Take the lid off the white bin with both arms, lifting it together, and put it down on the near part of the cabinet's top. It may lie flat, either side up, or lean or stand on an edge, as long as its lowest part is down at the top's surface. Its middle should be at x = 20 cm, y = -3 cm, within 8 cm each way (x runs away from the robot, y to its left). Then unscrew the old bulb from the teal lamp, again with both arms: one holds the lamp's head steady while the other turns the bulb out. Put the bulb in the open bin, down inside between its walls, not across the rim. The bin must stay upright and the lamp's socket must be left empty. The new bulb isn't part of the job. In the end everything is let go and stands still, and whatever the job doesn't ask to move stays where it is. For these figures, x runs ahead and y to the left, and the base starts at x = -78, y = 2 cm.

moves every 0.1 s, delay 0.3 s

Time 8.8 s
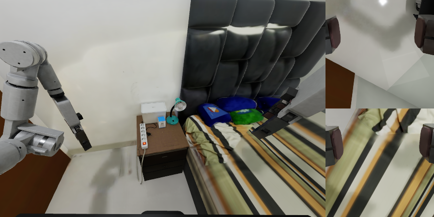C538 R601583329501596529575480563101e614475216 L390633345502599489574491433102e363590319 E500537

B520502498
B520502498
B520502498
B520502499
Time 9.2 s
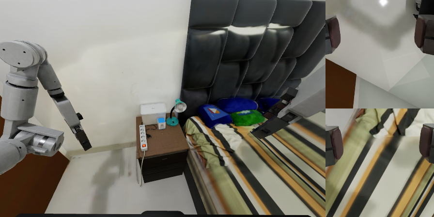C537 R604581332501596529574480564101e619472220 L392630344502599489575491434102e366588318 E500537

B520502499
B520502498
B520502498
B519502498
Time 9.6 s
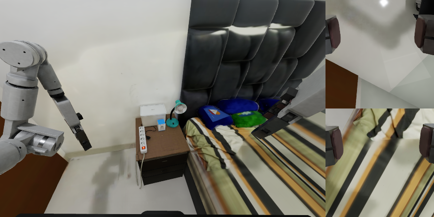C538 R602582331501596529574480564101e617474219 L391632344502599489575491434102e364589317 E500537

B519502498
B519502499
B520502499
B520502499
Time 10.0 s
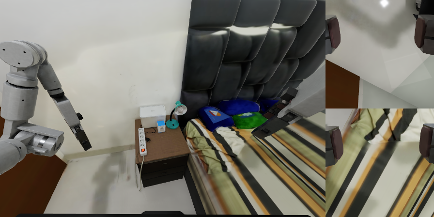C538 R603582331501596529574480564101e618473218 L391631343502599489575491434102e365588317 E500537

B520501498
B520501498
B520502498
B520502498
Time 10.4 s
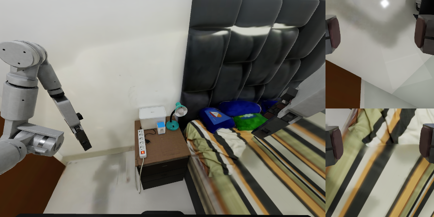C537 R603579331501596529574480565101e618470219 L391629343502599489575491434102e365586316 E500537

B520502499
B520502499
B520502498
B520502498
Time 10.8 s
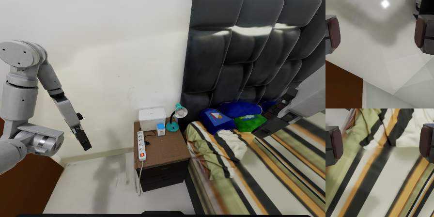C538 R601580329501596529575480563101e615471216 L390629345502599489574491433102e363587319 E500537

B520502498
B520501498
B520501499
B520501499
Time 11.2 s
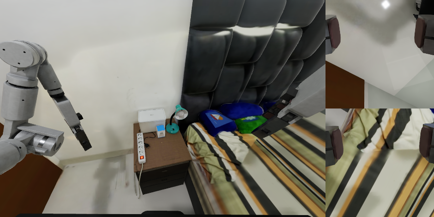C537 R598581335501596529575480564101e611472223 L386630350502599489574491433102e359588324 E500537

B520502499
B515501499
B510501499
B505501499
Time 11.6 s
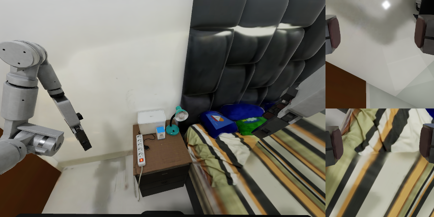C537 R600583330501596529575480563101e614474217 L388632345502599489574491433102e362589318 E500537

hold
hold
hold
R498500503e499500501
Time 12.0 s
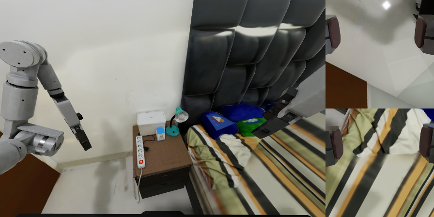C537 R605582329501596529574480564101e619474217 L393632344502599489574491433102e367589317 E500537

R493501512502501501500e498499507
R485502525503503503500e496497514
R476503536504504504500e493496523
R469505547506505505500e490495530
R461508555506506507500e488496536
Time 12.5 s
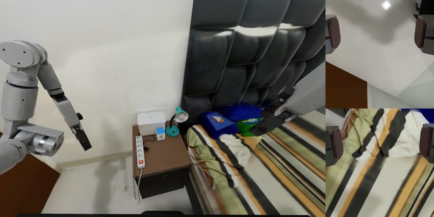C537 R602583334499595531577480561101e618473220 L394632344502599489574491433102e367589317 E500537

R453510561506507509500e487497543
R446513565507509510500e486499547
R439516568507510512500e484502551
R432519568506510515500e483506555
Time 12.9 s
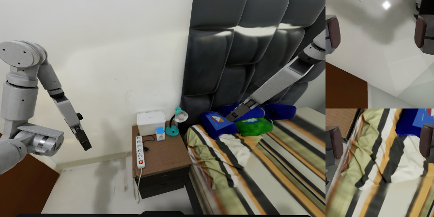C537 R586584358493591541584483552101e614472235 L393632344502599489574491433102e367589317 E500537

R430521567506512517500e482511557
R428524565505514519500e482515558
R427528560503514521500e481521560
R430531555502516522500e481526559
